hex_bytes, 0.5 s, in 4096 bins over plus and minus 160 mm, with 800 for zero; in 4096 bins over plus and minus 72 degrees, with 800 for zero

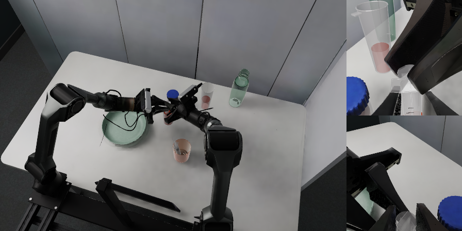R -18 967 653, -67 31 67, 72 6 69, 17. L -34 998 654, 95 29 13, 14 -1 -99, 16. Camera 1119, 0 85 52, 100 0 0

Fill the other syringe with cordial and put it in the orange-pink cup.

89B7F37C98008007FFFFF7BC7FF80B800800800FFF
